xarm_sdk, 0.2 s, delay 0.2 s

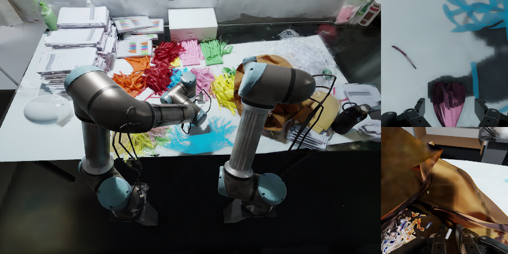R 485 -402 25, -64 -23 -74, -31 95 -3, 20. L 471 8 29, 0 0 -100, -100 1 0, 78. Camera -176 27 1026, 50 -2 -87, -3 -100 1
right.set_servo_cartesian([485.1, -402.4, 25.2, -177.5, -42.4, -163.9])
right.set_gripper_position(192)
left.set_servo_cartesian([471.5, 8.2, 28.7, 179.8, 0.2, -90.3])
left.set_gripper_position(755)

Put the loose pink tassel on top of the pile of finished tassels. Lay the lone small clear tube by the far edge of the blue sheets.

right.set_servo_cartesian([479.3, -403.5, 20.9, -177.4, -42.0, -164.3])
right.set_gripper_position(0)
left.set_servo_cartesian([472.1, 9.5, 17.1, 179.8, 0.2, -91.9])
left.set_gripper_position(365)
